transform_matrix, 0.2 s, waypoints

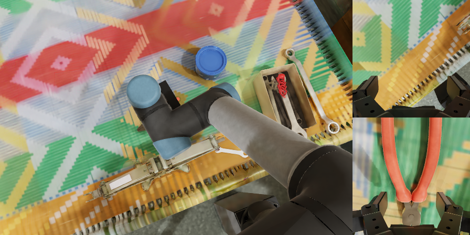R 429 -99 32, 0 0 -100, -99 -15 0, 60. L 326 302 305, -1 -1 -100, -67 -74 2, 85. Camera 211 -94 888, 23 -9 -97, -37 -93 0
right matrix: 0.148 -0.989 0.002 0.429 -0.989 -0.148 0.005 -0.099 -0.004 -0.003 -1.000 0.032; gripper: 0.060
left matrix: 0.743 -0.670 -0.014 0.326 -0.670 -0.743 -0.014 0.302 -0.001 0.020 -1.000 0.305; gripper: 0.085

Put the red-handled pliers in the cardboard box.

right matrix: 0.146 -0.989 0.003 0.429 -0.989 -0.146 0.005 -0.100 -0.004 -0.004 -1.000 0.025; gripper: 0.061
left matrix: 0.743 -0.670 -0.015 0.326 -0.670 -0.743 -0.014 0.302 -0.001 0.020 -1.000 0.305
